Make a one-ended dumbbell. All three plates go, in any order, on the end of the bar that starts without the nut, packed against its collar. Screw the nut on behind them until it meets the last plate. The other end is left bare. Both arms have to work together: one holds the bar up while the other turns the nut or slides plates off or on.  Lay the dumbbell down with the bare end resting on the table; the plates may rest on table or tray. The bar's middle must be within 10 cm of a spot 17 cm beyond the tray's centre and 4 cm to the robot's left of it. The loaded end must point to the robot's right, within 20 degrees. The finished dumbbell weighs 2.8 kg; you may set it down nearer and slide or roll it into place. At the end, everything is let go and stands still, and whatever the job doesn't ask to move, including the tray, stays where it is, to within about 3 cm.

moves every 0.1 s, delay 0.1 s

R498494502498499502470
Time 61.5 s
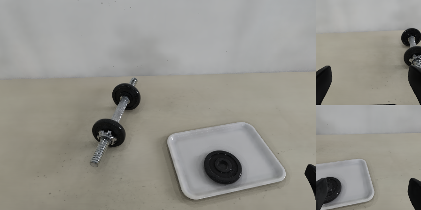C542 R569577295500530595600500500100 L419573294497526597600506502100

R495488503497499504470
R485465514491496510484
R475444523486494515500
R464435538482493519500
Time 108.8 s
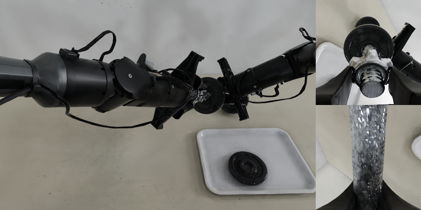C542 R529596361423561516527555421022 L518576342561556556531418548046

L496500500397412403500
L496501499421433426500
L497502498451459455529
L498502497472477474529
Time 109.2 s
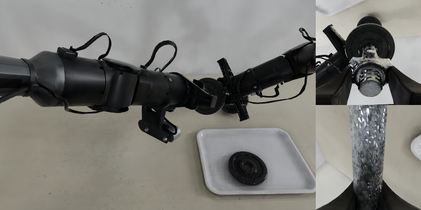C542 R529596361423562516528556422022 L517575343561553559423523559051

L498501497524520523519
L498501497568557565500
L499501497600585596500
L499502496612595607500
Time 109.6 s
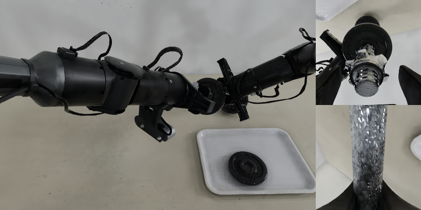C542 R529596361423562516528556422022 L517575344561553559454462580075

L499503495614597610500
L499504494614597612500
L498504495615597612500
L497504495615597612500
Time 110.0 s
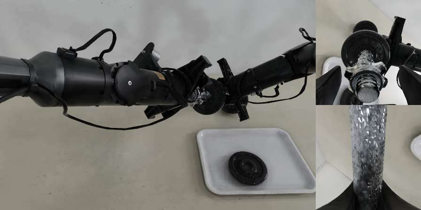C542 R529596361423562516528556422022 L517575343560555559576438481075

L497503496615597612500
L497503497615596611500
L497502498615596611500
L497501498615596610500
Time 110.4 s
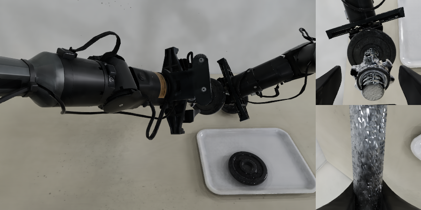C542 R529596361423562516528556422022 L517576343559553560483582445075

L497501498615596610500
L498500498601585597500
L499500497577566574500
L499500497506506506466
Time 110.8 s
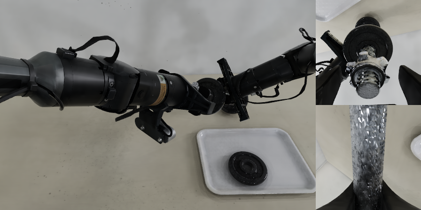C542 R529596361423562516528556422021 L517575343561553559436489576075

L498500497445454448466
L498499496404420408479
L497499497388407394500
L497499497384403391495
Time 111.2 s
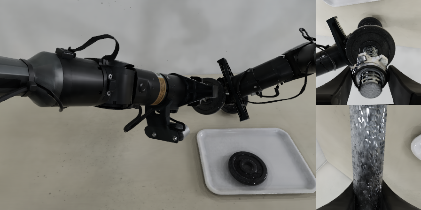C542 R529596361423561516528556422022 L517575343561552559422553533046

L497499497383402390495
L498499496383402390505
L498498496383402389500
L499497497384402389500
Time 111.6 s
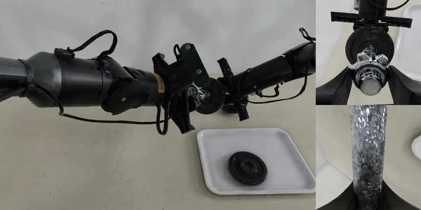C542 R529596361423561516528556422022 L515577343558556560550533420046

L499497497384402389500
L499497498384402389500
L498497498384402390500
L497498499384402390500
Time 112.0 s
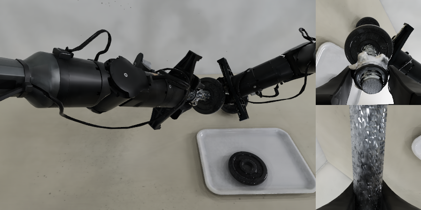C542 R528596361423561516528555422022 L517575341561555556511423563046

L496499499397412403500
L497500499421433426500
L497500498451459454529
L497499497472476474529
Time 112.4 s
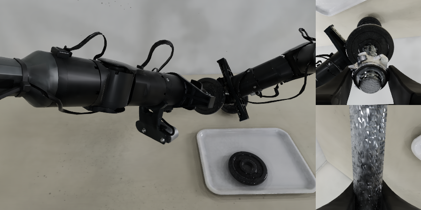C542 R528596361423561516528556422022 L516574343561553559423523559051

L498500497486488487519
L499500497493494493500
L499500497496497497500
L499500497498498498500
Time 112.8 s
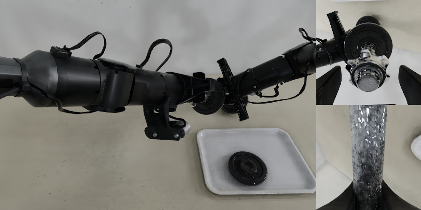C542 R528596361423561516528556422022 L515574343560553560420542543075

L499500497498498498500
L499500496498499498500
L499500496
L500501497
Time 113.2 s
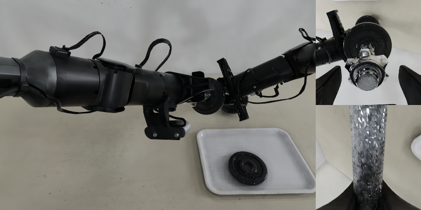C542 R528596361423561516528556422022 L515574343560553560420543542075

L501501498
L501501498
L501500498
L501500498
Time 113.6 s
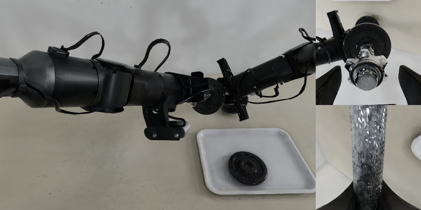C542 R528596361423561516528556422022 L514574343560553560420544541075

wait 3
L502501498
L503502497
L503501498537532535500
L501501499575564571500
L500501500604588599500
L500502500615597609500
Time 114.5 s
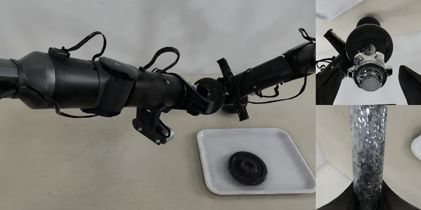C542 R528596361423561516528556422022 L516574341561553559439485577075

L499502501617598611500
L498501502618599611500
L498500504619599610500
L498500504619599610500
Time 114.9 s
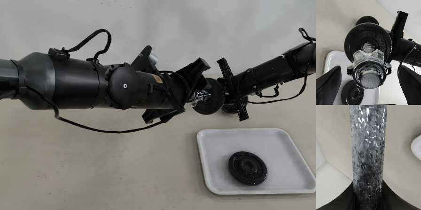C542 R528596361423561516528556422022 L516576340560557557576437484075

L498499504619599610500
L499499504618599609500
L500498503618599609500
L501498502617600609500
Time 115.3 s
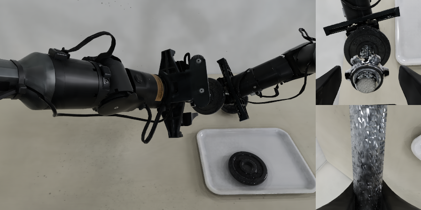C542 R528596361423561516528556422022 L515576341558555560485580442075

L502498501616600610500
L502499500601588596500
L502500500578568575500
L501500499508509508466
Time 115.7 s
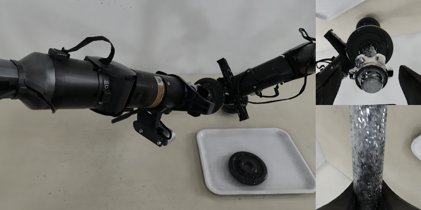C542 R528596361423561516528556422022 L516575341561553559434493574075

L500500499447457450466
L500500499405422410479
L500501499390409395500
L500500499387406392500
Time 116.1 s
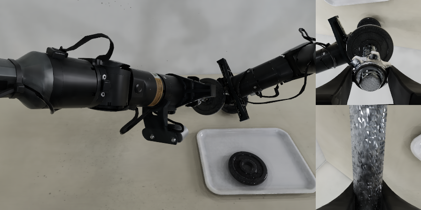C542 R528596361423562515529556422022 L515574341560553560428569510046

L500500500386404391500
L501499500386404391506
L501499500386403391500
L501497501387403392500
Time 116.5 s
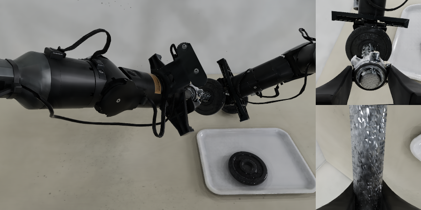C542 R529596361423562515529556422022 L514576340558556559552531420046

L501497502386403392500
L500497502386403392500
L499498503386403393500
L499499503386403394500
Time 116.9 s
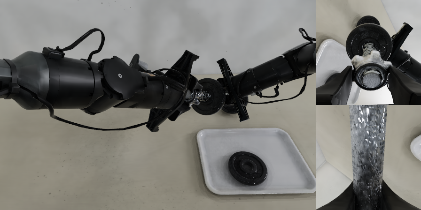C542 R529596361423562516529556422022 L515575339561556556529418550046

L498500503396412404500
L498501502423435429500
L499501501454460457529
L498502502475478478529
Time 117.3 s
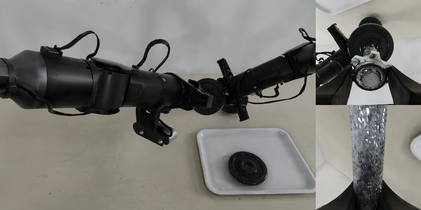C542 R528596361423562516529556422022 L515573340562553558423526559051

L498502502527520525518
L497502503571557566500
L497502503604584597500
L498502503616595608500
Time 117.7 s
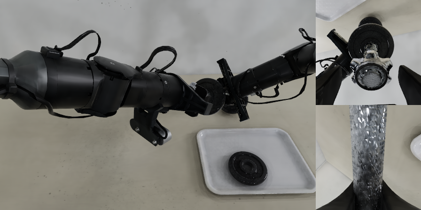C542 R528596361423562516529556422022 L515573340562553558440485578074

L499501502618597610500
L499501501618598611500
L499501503618598610500
L499500503619598611500
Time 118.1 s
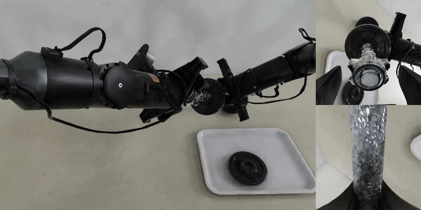C542 R528596361423562516529556422022 L515575339560556557576437483074

L499500503619599610500
L499499503618599610500
L500499503618599610500
L501498502617599609500
